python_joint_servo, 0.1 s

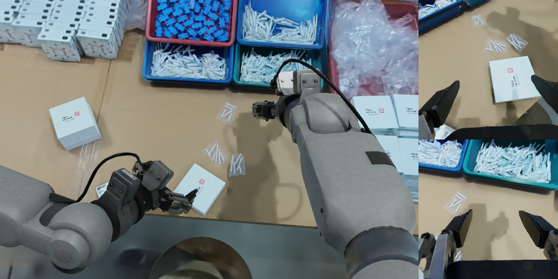R joints -124 -54 60 73 122 -23 -8, 712 -254 96, 52 23 -82, 40 -92 0, 73. L joints -16 -68 68 -113 -114 7 -71, 493 -94 68, 66 -26 -71, -37 -93 -1, 100. Camera 240 -239 852, 41 12 -90, 28 -96 0
right.servo_j([-2.161, -0.947, 1.043, 1.282, 2.122, -0.399, -0.147])
right.gripper.move(0.073)
left.servo_j([-0.274, -1.195, 1.192, -1.981, -1.990, 0.129, -1.246])
left.gripper.move(0.100)

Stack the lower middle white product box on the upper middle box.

right.servo_j([-2.148, -0.926, 1.032, 1.287, 2.098, -0.400, -0.171])
right.gripper.move(0.075)
left.servo_j([-0.261, -1.249, 1.185, -1.951, -1.993, 0.100, -1.281])
